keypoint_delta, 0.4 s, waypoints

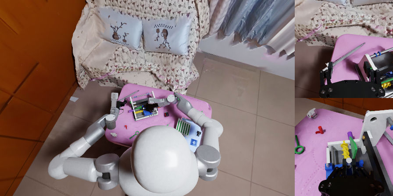R -40 1164 375, -86 50 -11, -13 0 99, 11. L -227 1043 407, 6 57 82, 100 1 -8, 69. Camera 1262, -1 93 37, 100 2 0

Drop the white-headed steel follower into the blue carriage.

R501508500499501509502502487 L500500500504500500496500500
